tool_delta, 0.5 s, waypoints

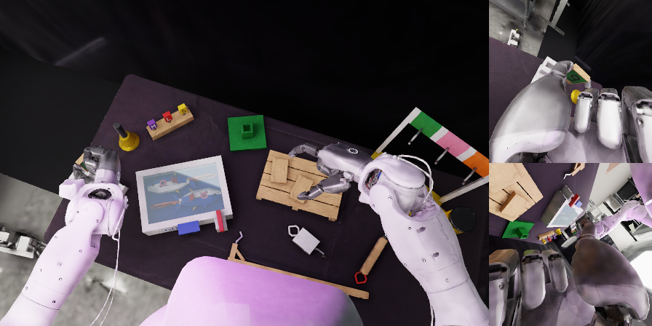R 136 819 257, -61 78 -13, 13 -6 -99, 90, tips -66 -43 197, -65 -150 197, -27 -77 97, -7 -80 91, 11 -88 81. L -413 882 326, -82 24 52, 55 4 84, 41, tips -51 70 195, -51 122 196, -27 77 97, -6 80 92, 12 87 83. Camera 1032, 0 94 34, 100 0 0

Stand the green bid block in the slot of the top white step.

R500500500500500500503t500500500i500500500 L509466520511489493459t500500500i500500500
